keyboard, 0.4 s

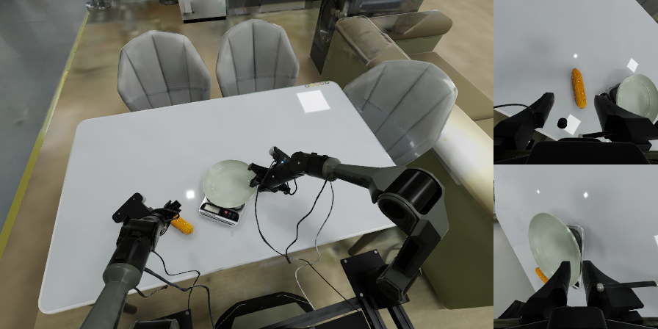R 35 704 395, -54 83 16, 79 56 -23, 17. L -243 649 246, -18 87 45, 72 -20 67, 67. Camera 784, 0 83 56, 100 0 0

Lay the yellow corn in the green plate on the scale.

R> d22 r18 s18 j1 z9 L> d10 f20 w16 k6 q5 j2 x2
